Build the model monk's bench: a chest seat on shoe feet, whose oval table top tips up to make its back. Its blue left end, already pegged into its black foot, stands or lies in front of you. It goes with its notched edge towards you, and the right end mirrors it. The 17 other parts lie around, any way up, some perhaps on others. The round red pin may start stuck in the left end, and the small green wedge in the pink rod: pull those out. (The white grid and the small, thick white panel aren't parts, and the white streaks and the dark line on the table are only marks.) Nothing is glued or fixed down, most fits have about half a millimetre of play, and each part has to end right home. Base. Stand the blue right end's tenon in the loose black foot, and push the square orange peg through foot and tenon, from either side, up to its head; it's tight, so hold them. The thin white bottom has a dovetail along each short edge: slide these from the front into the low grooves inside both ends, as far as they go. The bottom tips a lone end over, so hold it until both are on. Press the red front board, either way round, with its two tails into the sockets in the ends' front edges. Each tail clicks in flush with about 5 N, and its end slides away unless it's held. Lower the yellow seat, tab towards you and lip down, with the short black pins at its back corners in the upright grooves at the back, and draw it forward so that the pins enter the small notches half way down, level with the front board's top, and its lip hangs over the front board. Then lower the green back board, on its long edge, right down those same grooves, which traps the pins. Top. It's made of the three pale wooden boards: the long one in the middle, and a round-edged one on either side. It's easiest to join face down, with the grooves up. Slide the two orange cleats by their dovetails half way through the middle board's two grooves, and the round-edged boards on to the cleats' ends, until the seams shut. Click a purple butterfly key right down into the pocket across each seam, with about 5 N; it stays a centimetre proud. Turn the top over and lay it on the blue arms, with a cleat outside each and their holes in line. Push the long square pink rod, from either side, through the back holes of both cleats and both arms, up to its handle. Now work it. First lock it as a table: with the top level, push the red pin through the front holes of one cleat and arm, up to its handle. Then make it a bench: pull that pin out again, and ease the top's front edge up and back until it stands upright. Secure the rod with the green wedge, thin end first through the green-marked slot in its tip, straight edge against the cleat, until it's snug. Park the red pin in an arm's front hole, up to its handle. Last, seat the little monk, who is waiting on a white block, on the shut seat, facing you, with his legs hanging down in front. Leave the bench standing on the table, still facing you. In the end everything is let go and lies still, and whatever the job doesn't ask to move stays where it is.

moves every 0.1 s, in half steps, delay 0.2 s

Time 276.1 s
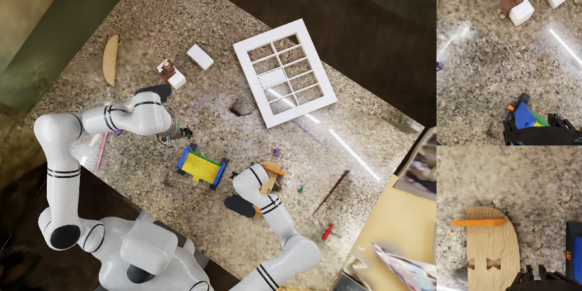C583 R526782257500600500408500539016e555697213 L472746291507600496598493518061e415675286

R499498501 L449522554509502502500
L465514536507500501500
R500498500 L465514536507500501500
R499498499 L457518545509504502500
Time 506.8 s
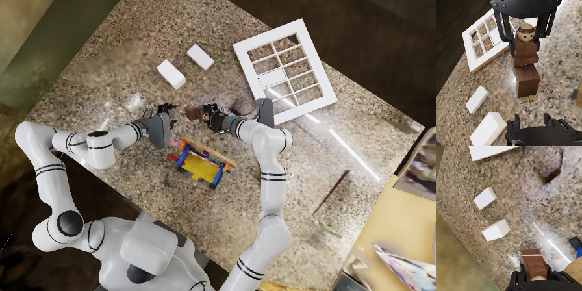C583 R494739308447577536517551415035e536682227 L467754313541580543501547412047e385707285

R508430470503490494490 L496496499
R506452481503494497490 L496496502
R503456479503494497490 L497496500
R499448465500490494490 L494496500499500501500
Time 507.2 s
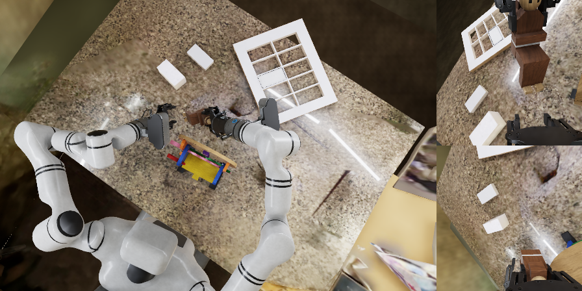C583 R495729303448578533523551417035e537676225 L467754312540581543501546411047e385706285

R496434459501488496490 L494496500
R497456476503494497490 L496496502
R495466469500492494490 L497498500499500501500
R490462454498486493490 L496496499
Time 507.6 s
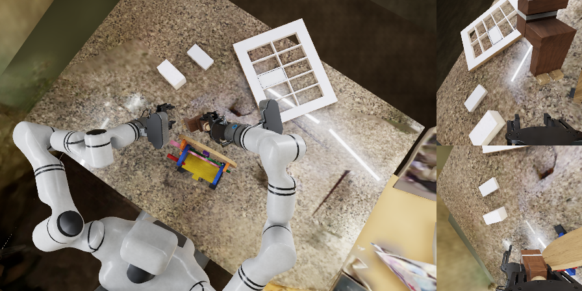C583 R494719296448580530529550418035e537670222 L466753312540582542501545411047e385706285

R487454448498484493490 L496496502
R483476441497480489490 L494498500499502501500
R477494436494478486490 L494498500
R478502440494480486490 L493498502
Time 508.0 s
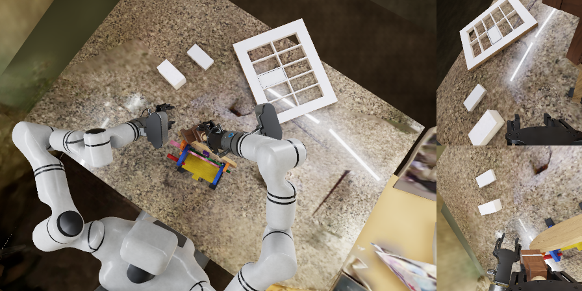C583 R492713287449583523539546421035e536665220 L466753312540582541500544410047e385705285

R481518446494480486490e500504503 L494498500499500501500
R483534444492478485490e499512507 L496498499
R486538453491480486490 L496498502499500501500
R489546461491482486490 L496498502
